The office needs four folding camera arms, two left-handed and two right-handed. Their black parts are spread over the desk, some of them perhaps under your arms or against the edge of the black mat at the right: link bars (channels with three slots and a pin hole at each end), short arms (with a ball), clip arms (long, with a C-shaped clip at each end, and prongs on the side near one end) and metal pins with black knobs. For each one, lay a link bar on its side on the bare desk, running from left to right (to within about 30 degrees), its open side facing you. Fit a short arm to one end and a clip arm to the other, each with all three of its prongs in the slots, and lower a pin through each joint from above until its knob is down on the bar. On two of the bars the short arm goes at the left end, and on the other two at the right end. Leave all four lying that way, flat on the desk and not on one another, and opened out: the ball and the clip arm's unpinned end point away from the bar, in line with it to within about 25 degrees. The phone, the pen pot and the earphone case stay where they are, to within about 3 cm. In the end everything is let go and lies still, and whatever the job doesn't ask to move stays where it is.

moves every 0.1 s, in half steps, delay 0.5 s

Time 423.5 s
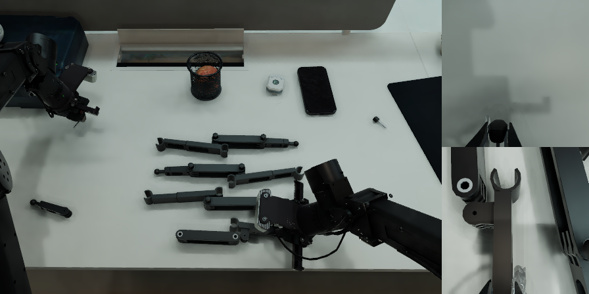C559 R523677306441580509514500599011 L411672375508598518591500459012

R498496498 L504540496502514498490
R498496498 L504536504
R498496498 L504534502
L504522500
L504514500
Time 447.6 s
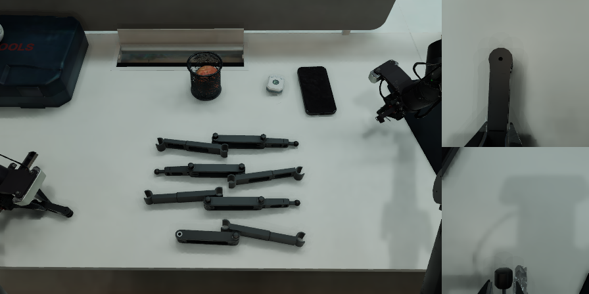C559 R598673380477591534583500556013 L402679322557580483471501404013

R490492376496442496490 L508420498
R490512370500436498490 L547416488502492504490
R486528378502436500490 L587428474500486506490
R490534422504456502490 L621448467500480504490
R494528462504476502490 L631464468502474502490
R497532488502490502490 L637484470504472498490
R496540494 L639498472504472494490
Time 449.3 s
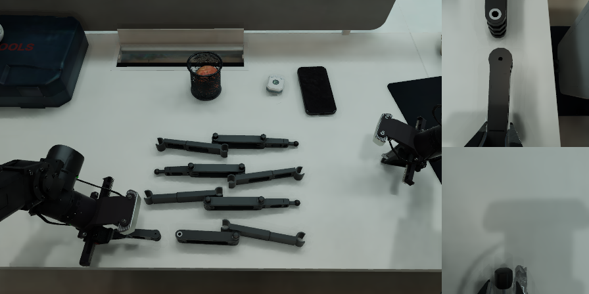C559 R595679349464591520545498589013 L454674304557582493492498400013

R500506494 L510490506
R500506494 L508490506
R500506494 L506490506
R502506494 L506490506
R502506494 L506490506
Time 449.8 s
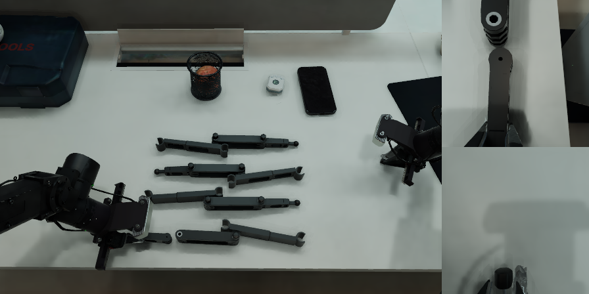C559 R595680349463591520545499589013 L458678304558581494493498400014

R500504496 L506490506
R502504496 L506490504
R504504496 L504492504
R502504496 L502496504
R500504496
R502504496
R502504496
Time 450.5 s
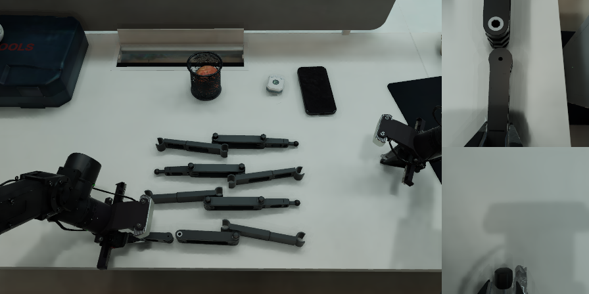C559 R595680349463591520545499589013 L459678304559581494493498400014

R502504496
R502504496
R502504496
R502504496498500498514
R502504496498500498514 L500502502
R502502498498500498510 L504502502
R500496500 L506502502
R500476500 L510500500
R498458500498500496500 L512500499
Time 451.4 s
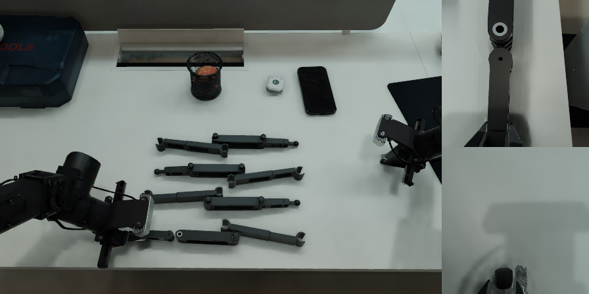C559 R595680349463591519545499589015 L459677305560580495493499400014

R494440506483500479500 L506502500
R491424518474500461500 L500504500
R487442517467500443500 L502504500
R490470504463502432500 L508502498
R494494504471502427500 L506504496
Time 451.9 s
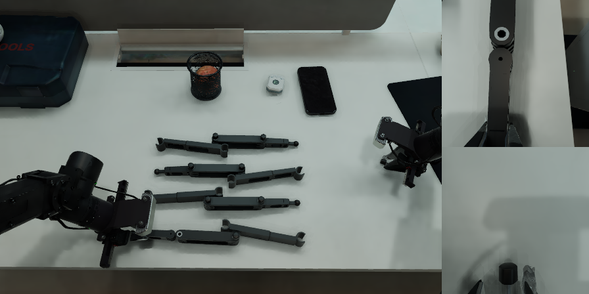C559 R596680345465593513545504589024 L461677305560580495493499400014

R494506508483500429500 L500506498
R499504512496500456500 L504504498
R503494514505502480500 L510504496
R505486514510504496500 L516504495
R501486514510504500500 L516504497
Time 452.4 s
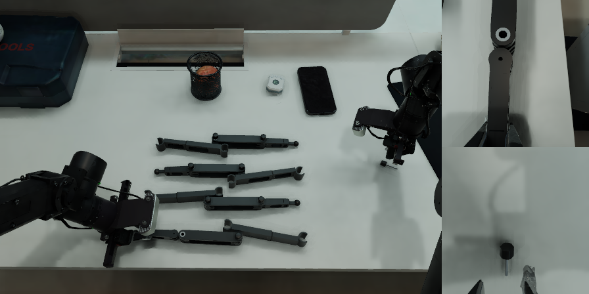C559 R594672348514598485543507590024 L462677305560580495493499400014

R497488514508502504500 L508504500
R497488514508502504500 L500504500
R495488514508502504500 L496506500
R494492510506502504500 L496506500
R496494508506502504500 L496506500
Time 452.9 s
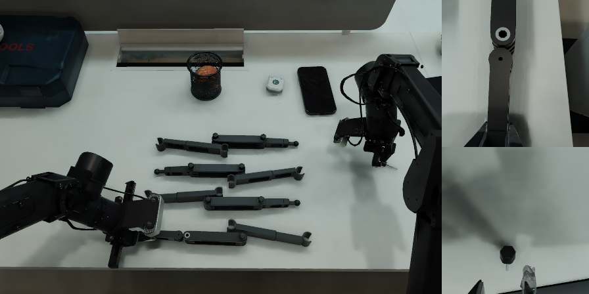C559 R594674348535592481543503590024 L465677304561579495493499400014

R498496506 L496506500
R498496504 L496504498
R498498500 L498502498
hold
hold
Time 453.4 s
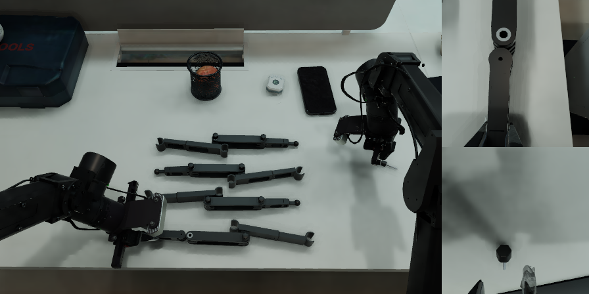C559 R593673349534592482543501590024 L465677305561579495493499400014

hold
hold
R506506496500502500500 L496500500
R510514494500506500500 L492500500
R514530491500508500500 L494494498
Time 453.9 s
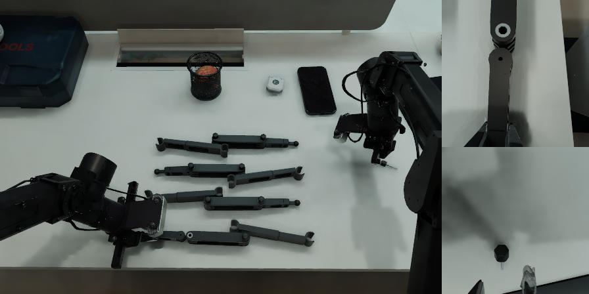C559 R593673349533593484544500590024 L465678304559580495493499400014

R514542489500508500500 L498490496
R510538494500504500492 L500492496
R506528500502502500492 L502496500
R502518502502500500478
R500510502500500500482
R500510502500500500488
R500510502500500500488
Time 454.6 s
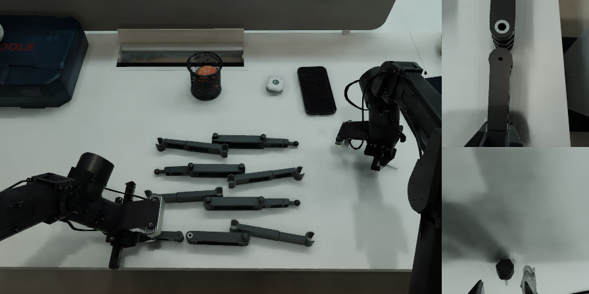C559 R595679347532593482548501588022 L464677304559580495494498400014

R500510502500500500488
R500510502
R500492502
R500474502
R500456500
R500446494
R500460492
R500476492
R500486492
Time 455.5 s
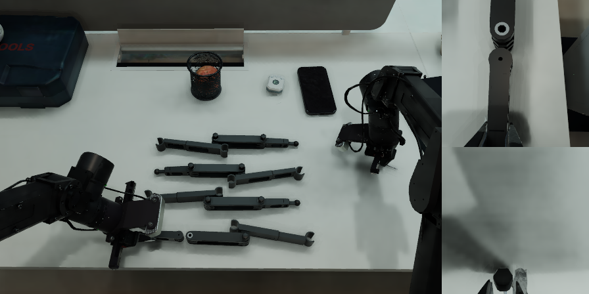C559 R596679348533593483548499588013 L464677304559580495494499400014

R500488494
R502488494
R500488494
R500490496
R500494498
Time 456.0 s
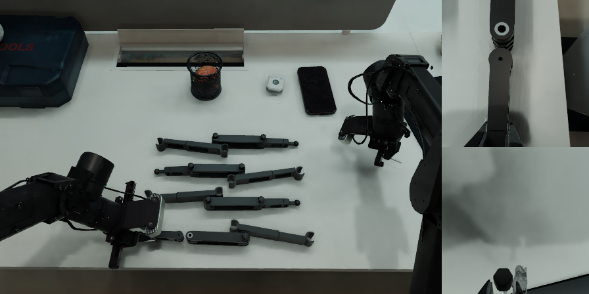C559 R596674348533593483548499588013 L464677304559580495494499400014

hold
hold
hold
hold
L500502498
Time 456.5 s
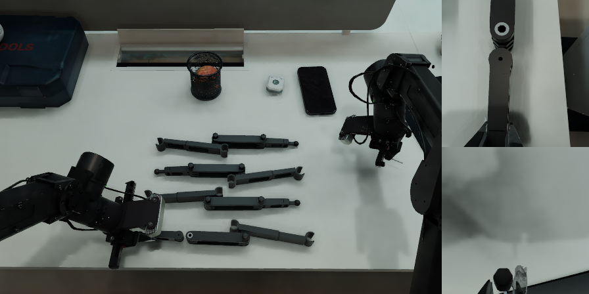C559 R596673347532593482548500588013 L464677304559580495494499400014

L502504498
L504504498
L506502500
L510502500
L512502499
L506502502
L498504502
L502504502
L506504502
